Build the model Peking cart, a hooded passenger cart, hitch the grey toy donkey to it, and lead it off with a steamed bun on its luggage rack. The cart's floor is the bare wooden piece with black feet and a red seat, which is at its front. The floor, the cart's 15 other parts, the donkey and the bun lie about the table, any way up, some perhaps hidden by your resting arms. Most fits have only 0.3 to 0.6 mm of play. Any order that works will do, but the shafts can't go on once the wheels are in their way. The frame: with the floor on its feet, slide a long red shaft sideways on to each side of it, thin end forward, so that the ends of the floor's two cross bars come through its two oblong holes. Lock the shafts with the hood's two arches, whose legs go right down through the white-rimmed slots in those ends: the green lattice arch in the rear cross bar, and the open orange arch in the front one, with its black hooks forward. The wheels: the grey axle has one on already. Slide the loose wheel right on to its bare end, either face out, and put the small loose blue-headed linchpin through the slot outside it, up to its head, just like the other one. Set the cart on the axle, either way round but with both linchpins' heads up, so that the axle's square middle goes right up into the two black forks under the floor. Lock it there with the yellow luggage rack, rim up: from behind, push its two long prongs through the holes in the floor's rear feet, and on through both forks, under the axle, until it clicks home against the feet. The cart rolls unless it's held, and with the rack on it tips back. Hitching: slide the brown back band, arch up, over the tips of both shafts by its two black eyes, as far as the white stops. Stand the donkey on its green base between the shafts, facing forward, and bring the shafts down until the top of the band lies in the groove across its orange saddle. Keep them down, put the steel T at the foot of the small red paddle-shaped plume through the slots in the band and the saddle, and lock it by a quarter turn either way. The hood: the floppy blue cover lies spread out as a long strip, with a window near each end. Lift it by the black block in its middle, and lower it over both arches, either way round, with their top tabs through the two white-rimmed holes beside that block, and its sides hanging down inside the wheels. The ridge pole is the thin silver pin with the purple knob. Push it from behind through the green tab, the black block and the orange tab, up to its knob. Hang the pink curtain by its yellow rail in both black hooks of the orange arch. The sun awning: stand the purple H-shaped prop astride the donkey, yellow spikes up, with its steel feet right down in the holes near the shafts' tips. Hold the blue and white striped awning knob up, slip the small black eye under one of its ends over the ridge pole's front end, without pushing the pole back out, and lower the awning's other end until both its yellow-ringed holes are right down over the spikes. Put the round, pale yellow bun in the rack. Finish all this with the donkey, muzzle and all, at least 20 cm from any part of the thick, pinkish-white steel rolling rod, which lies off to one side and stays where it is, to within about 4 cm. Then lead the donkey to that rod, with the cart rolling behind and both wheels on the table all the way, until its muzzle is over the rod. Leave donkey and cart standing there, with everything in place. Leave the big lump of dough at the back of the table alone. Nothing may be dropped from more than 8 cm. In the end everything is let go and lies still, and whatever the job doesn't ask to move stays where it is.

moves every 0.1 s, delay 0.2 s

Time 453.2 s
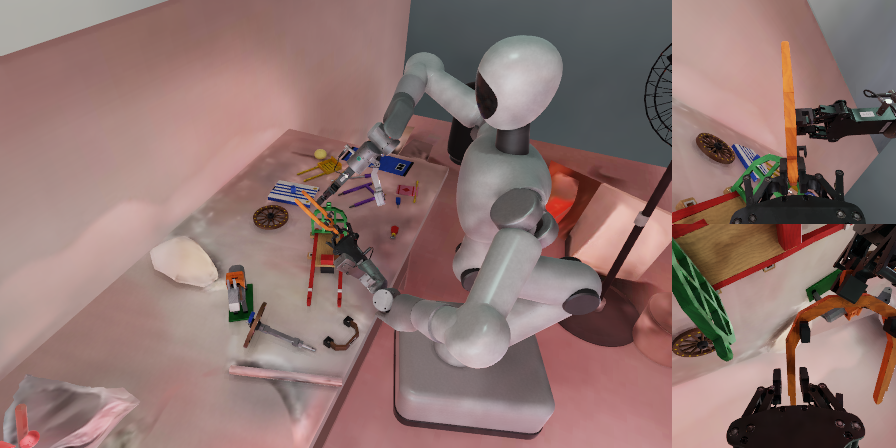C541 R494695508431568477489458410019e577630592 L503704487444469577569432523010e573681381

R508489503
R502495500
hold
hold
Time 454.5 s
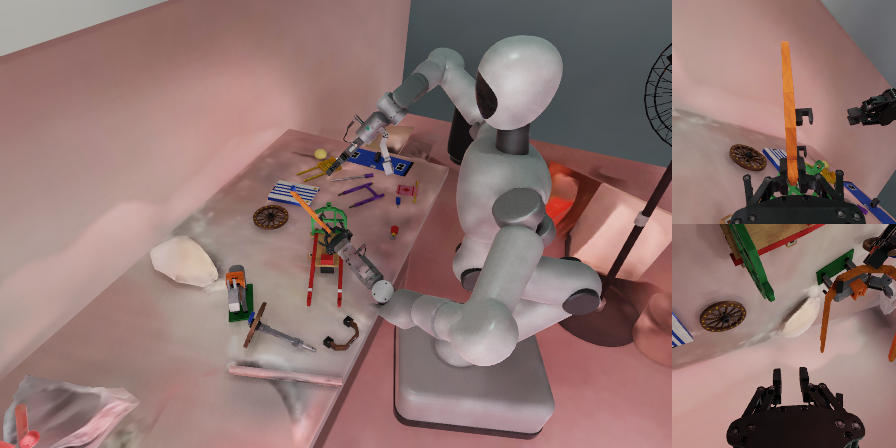C541 R499681527431568477489458410019e595630605 L497700483438481577574452548010e573671377

L491490495484495508491
L493491496484496509491e507492493
L493491496484496509491e508493494
L492492496484496508491
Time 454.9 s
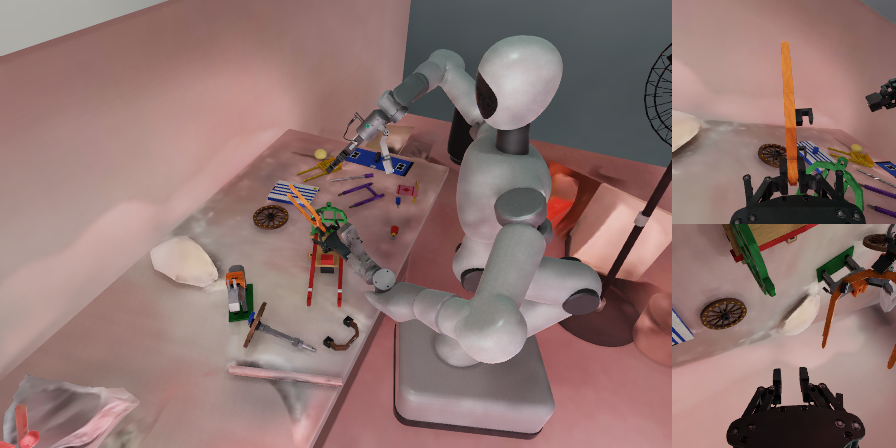C541 R500681526431568477489458410019e595631605 L493697481435492575574475562010e575666374

L493491497483497508491
L494491497483497508491
L495492498483497508491
L495493499483498508491
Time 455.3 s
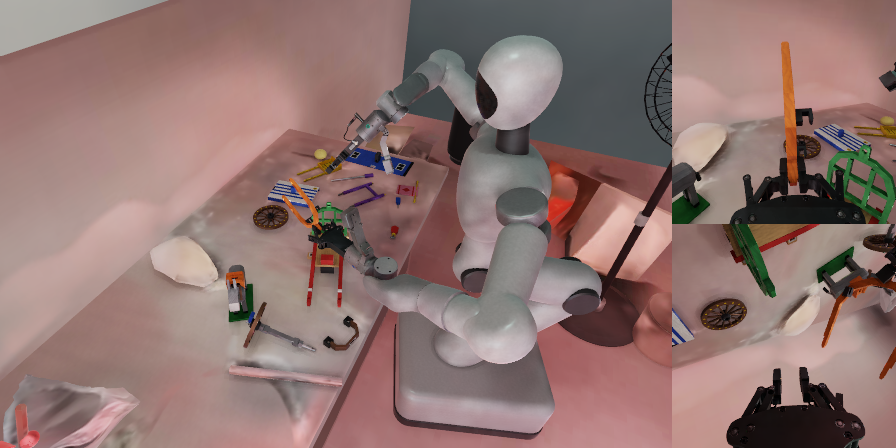C541 R500681526431568477489458410019e595631605 L490695479431503572572500569010e576662372

L495493499483499508491
L496493498483500508491
L496493499483500507491
L496494499482500507491
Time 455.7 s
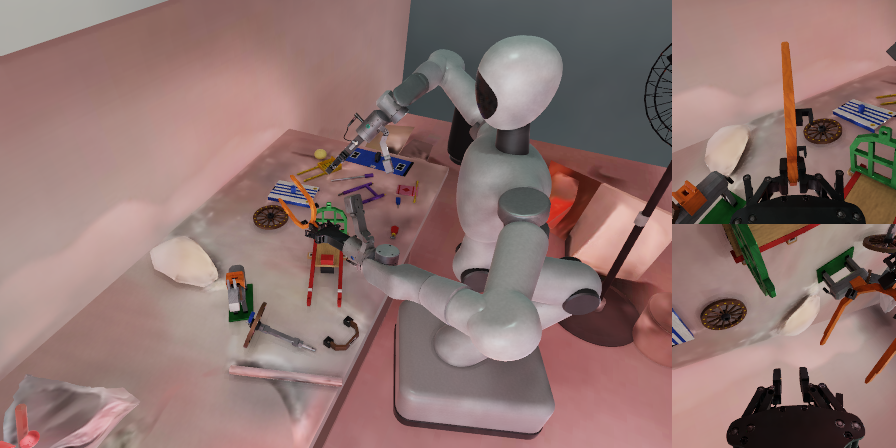C541 R500681526431568477489458410019e595631605 L488693479428513569569526567010e577658372

L497494500482501507491e500498500
L497494500483501507491e499499500
L497495501483502507491
L498495502482503506491
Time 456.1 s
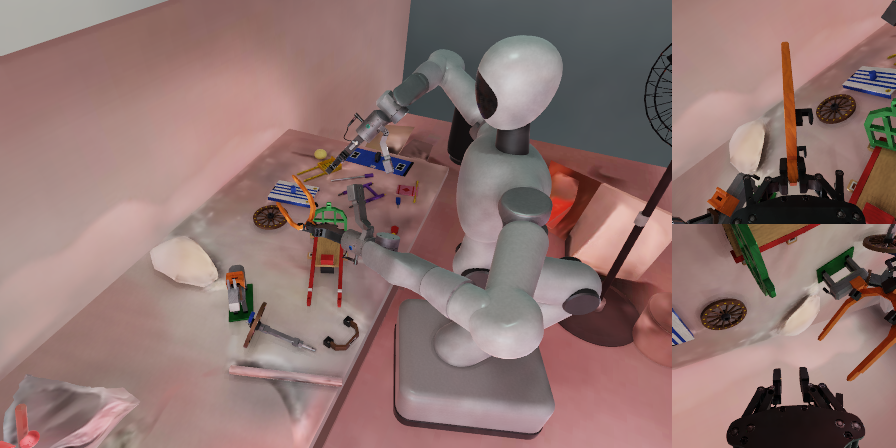C541 R500681526431568477489458410019e595631605 L486692478426524563565549557010e577656372

L498494503482503506491
L499496503482503506491
L500497504482504506491
L500497504482504505491
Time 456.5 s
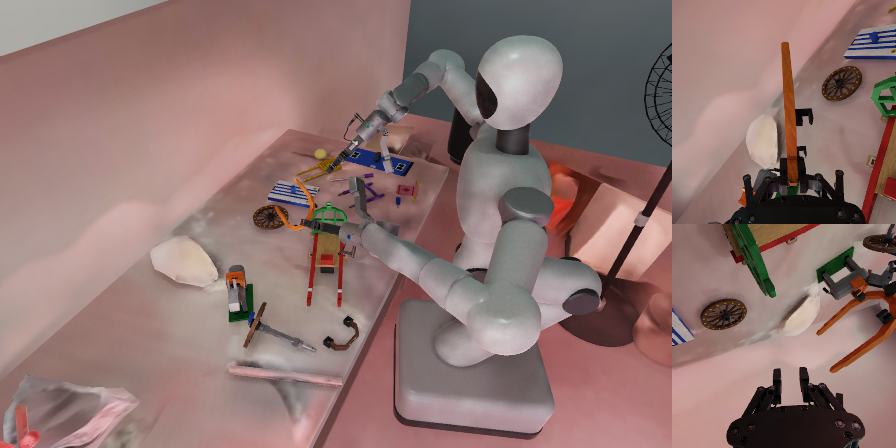C541 R500681526431568477489458410019e595631605 L484691477426534558562568540010e575653373

L500497504482504505491
L501497505482505505491
L501498505482506504491e491493507
L501498504482506504491e491493507
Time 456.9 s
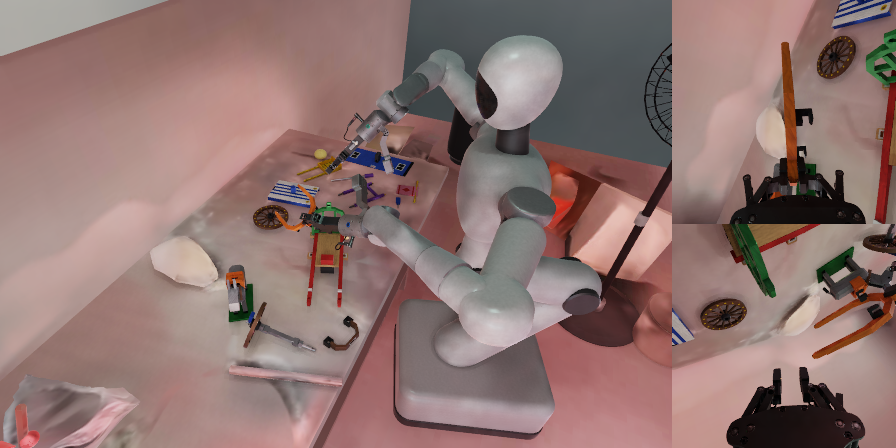C541 R500681526431568477489458410019e595631605 L484691478426543552558580516010e571649375

L500497504483506504491
L500498504482506503491
L500499504482506503491
L500498504482507504491
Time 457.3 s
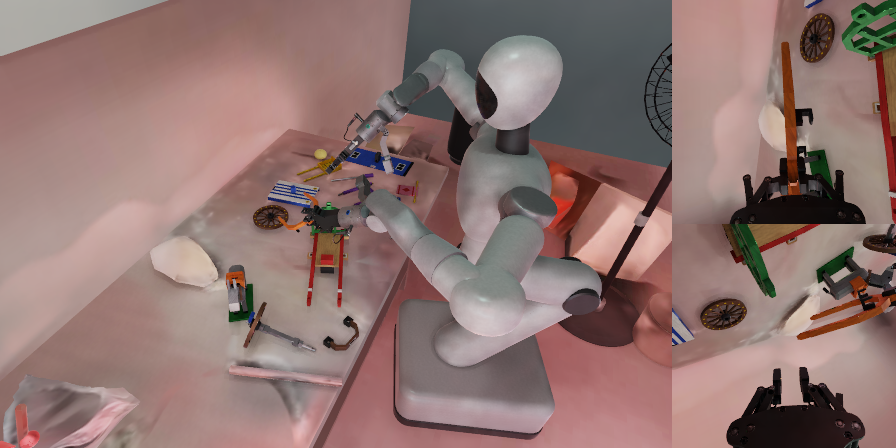C541 R500681526431568477489458410019e595631605 L485691479428553546555583490010e568644378

L501499504482508503491
L501500504482508502491
L501500505483508502491
L502500505483508502491e491485515
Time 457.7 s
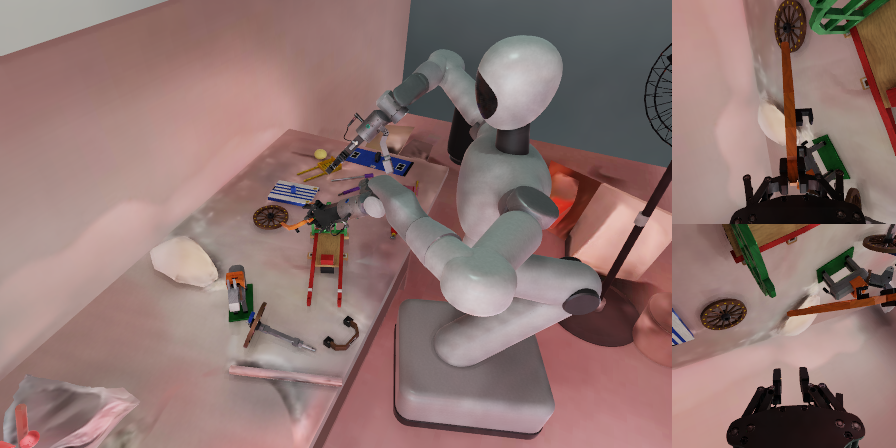C541 R500681526431568477489458410019e595631605 L485691480431561539549579463010e564636384

L502500505482509502491e491486516
L503501507483509501491
L503501506483509501491
L504501506483510500491
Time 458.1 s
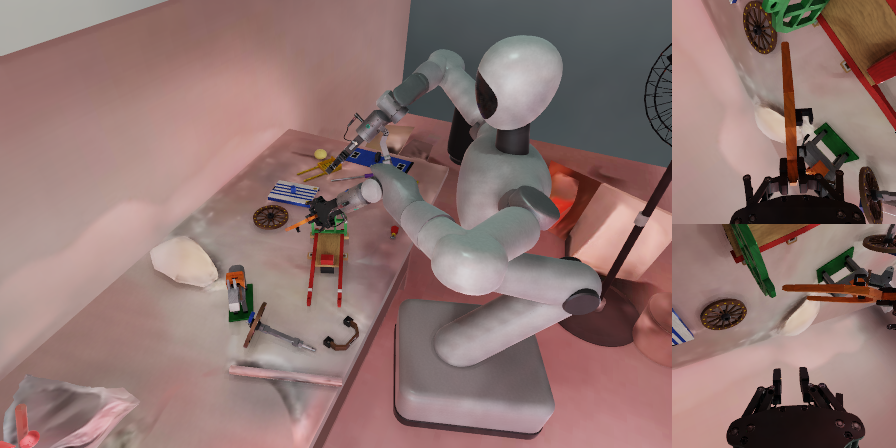C541 R500681526431568477489458410019e595631605 L487692482434568531541568439010e560629390

L503501506483510500491
L503501506483510500491
L504503507483511499491
L505503507484511499491
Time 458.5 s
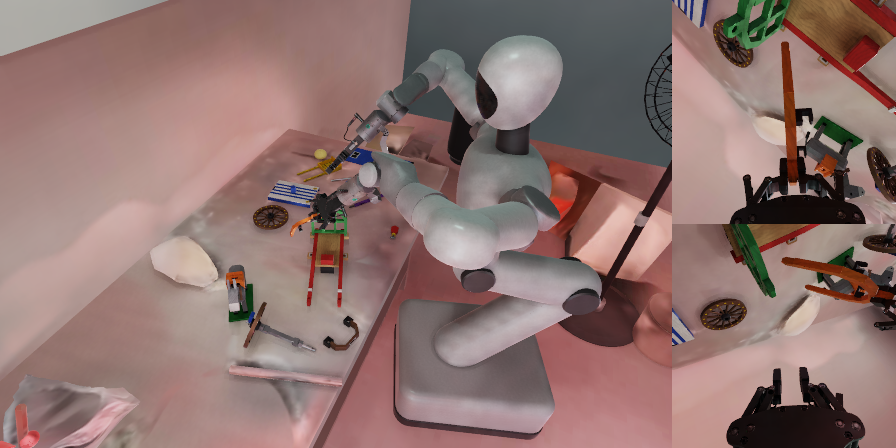C541 R500681526431568477489458410019e595631605 L489693484438575523531550419010e558623398

L505503507484511499491e493493520
L506504508484511499491e493494521
L507505511485512498491
L509506511485512497491
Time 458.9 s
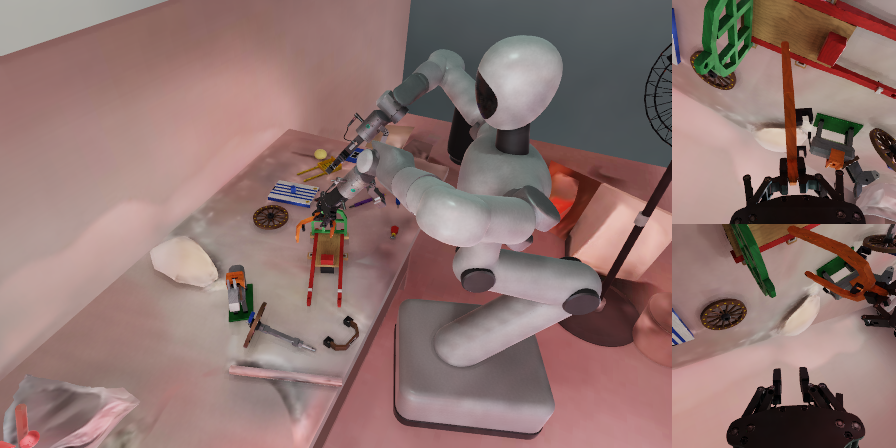C541 R500681526431568477489458410019e595631605 L491695487442581514517529406010e555618406

L509506510485511497491
L506504507491507498491
L503506505495504499491
L503509503495504499491
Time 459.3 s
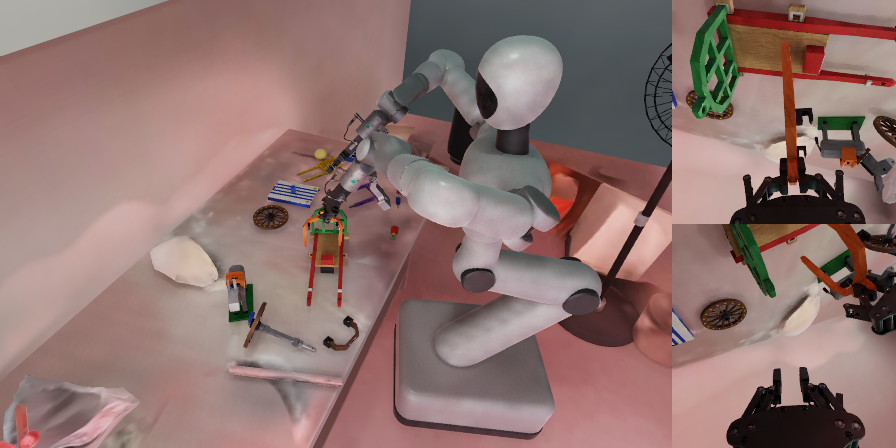C541 R500681526431568477489458410019e595631605 L495697490447585508504511401010e553616415

L504511503495504499491e499495514
L503509502496503499491e500494512
L501505502496502500491
L501505502497502500491
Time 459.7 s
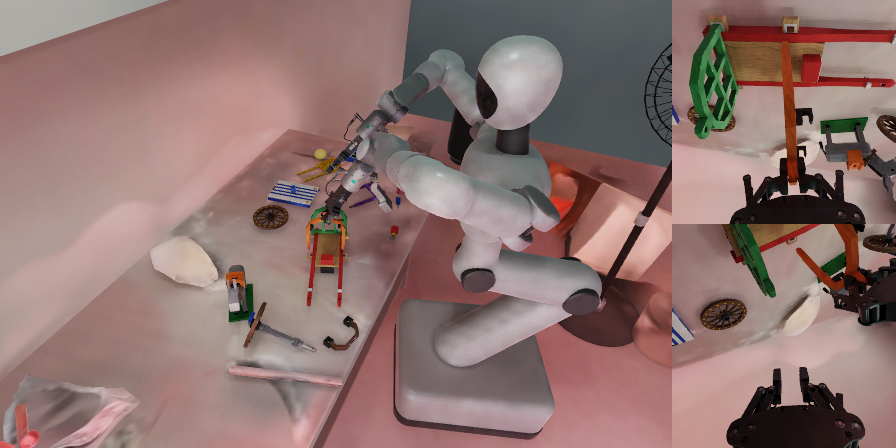C541 R500681526431568477489458410019e595631605 L496700492449586505499505400010e553615419

L502506502497503499491
L502507502496503499491
L501506501497501500491
L501504500
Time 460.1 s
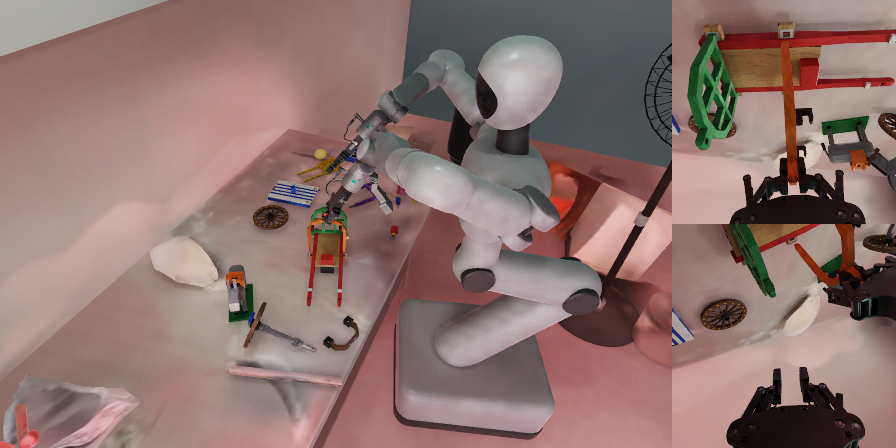C541 R500681526431568477489458410019e595631605 L497702493450586503495501400010e553614421

Le502496503
Le502496503
hold
hold
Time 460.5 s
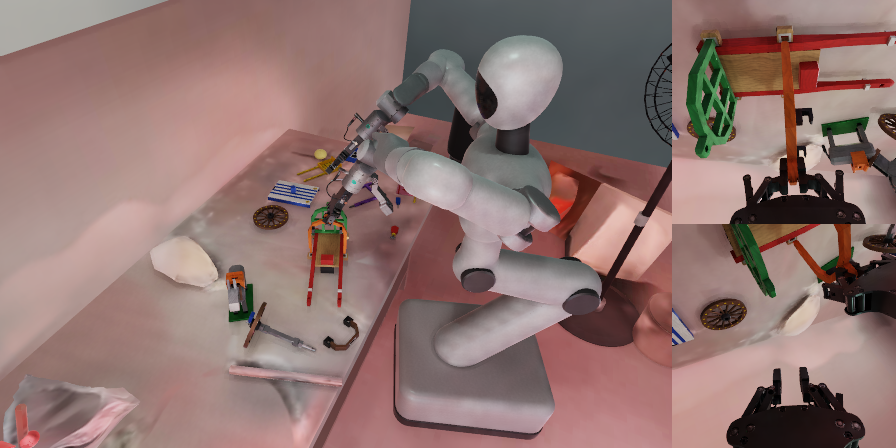C541 R500681526431568477489458410019e595631605 L497703493449586502496500400010e553614423

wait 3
L500503500
L500505500
L501506500
L501505500
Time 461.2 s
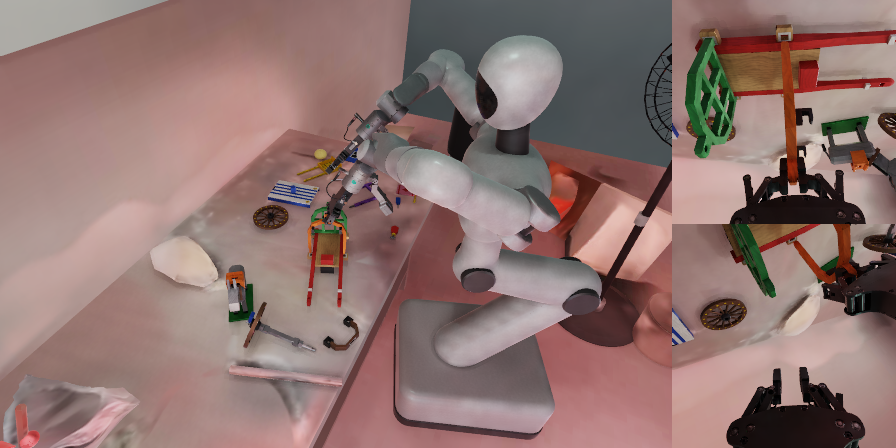C541 R500681526431568477489458410019e595631605 L497704493449586502496500400010e553613423

L501503500
L501502500
hold
hold
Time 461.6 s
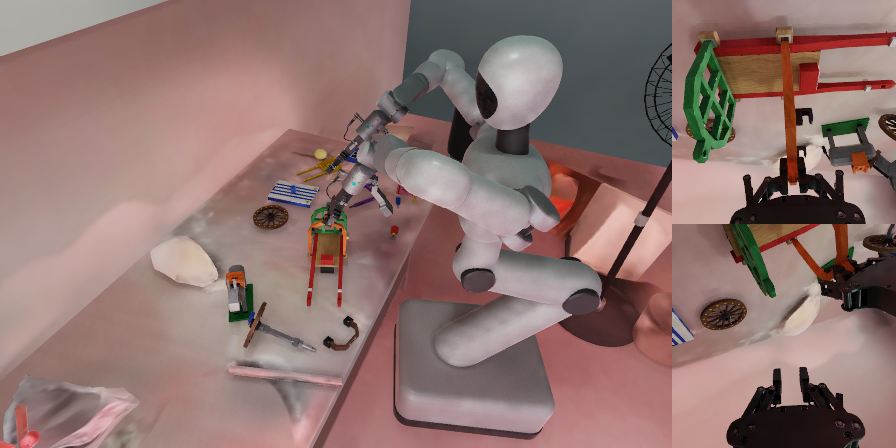C541 R500681526431568477489458410019e595631605 L497705493449586502496500400010e552614424

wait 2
L500502500
L500503500
L500504499
L500503500
L500506500
L500508500
L500509499
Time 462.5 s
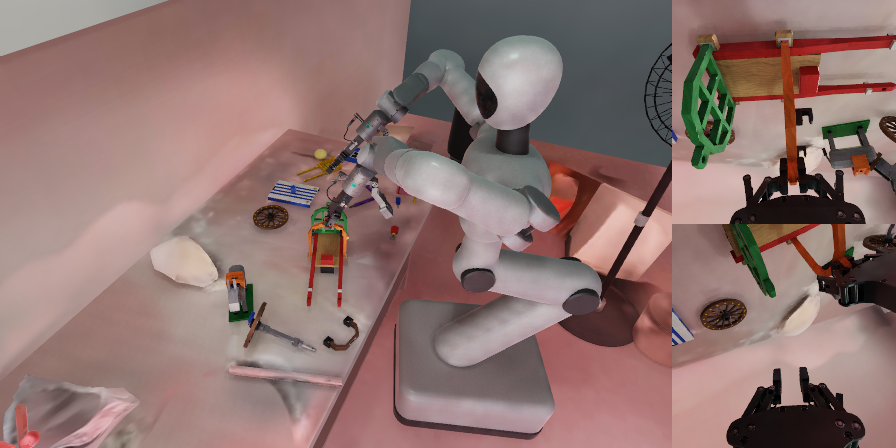C541 R500681526431568477489458410019e595631605 L497707493449586502495500400010e552615424

L500508500
L500506500
L500506500
L500506500
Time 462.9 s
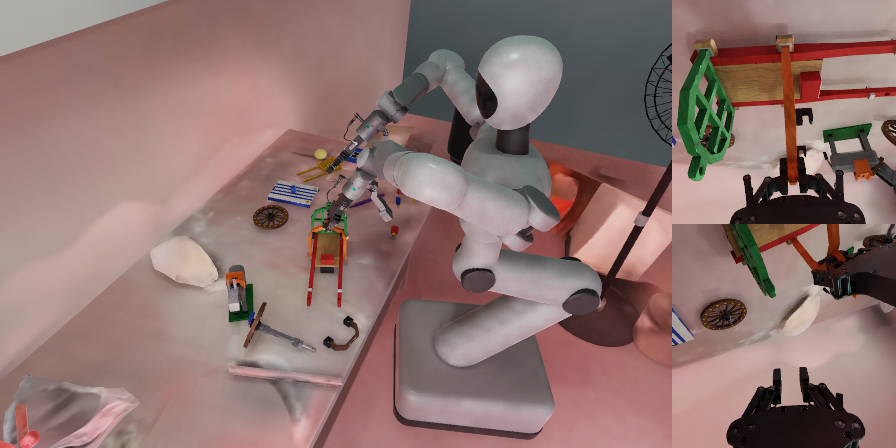C541 R500681526431568477489458410019e595631605 L497710493449586502495500400010e551616425

L500506500
L500503500
hold
hold
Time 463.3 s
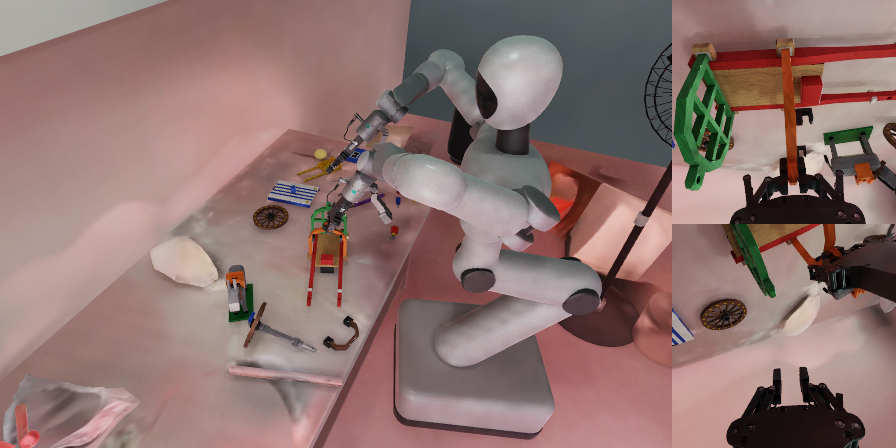C541 R500681526431568477489458410019e595631605 L497711493449586502495500400010e550617425

hold
L500501499500500500514
L500501500500500500509
L500501499500500499507
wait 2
